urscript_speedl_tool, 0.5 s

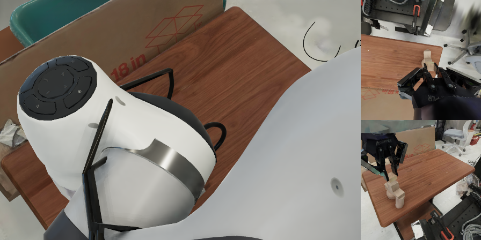R -93 683 204, 3 100 -4, -66 -1 -75, 28. Camera 822, 0 88 48, 100 0 0

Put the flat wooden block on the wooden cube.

speedl(in_tool([0.003, -0.001, 0.024, -0.02, 0.00, 0.02]), a=5)
rq_move(254)
